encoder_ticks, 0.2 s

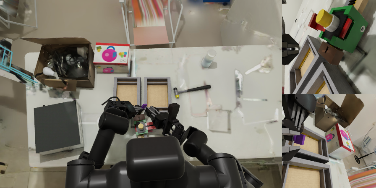R joints 12 -34 33 -125 -56 18 -20, 345 -16 172, 70 57 -43, 33 -79 -51, 23. L joints -2 13 -22 -121 157 -66 65, 356 30 138, 18 -71 -68, 84 48 -27, 6. Camera 36 23 1308, 33 0 -94, -3 -100 -1
2190,1664,2429,622,1413,2255,1819,23,2026,2192,1796,675,3836,1299,2792,6

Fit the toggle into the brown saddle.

2174,1616,2444,618,1472,2253,1875,22,2040,2233,1760,647,3814,1374,2775,0
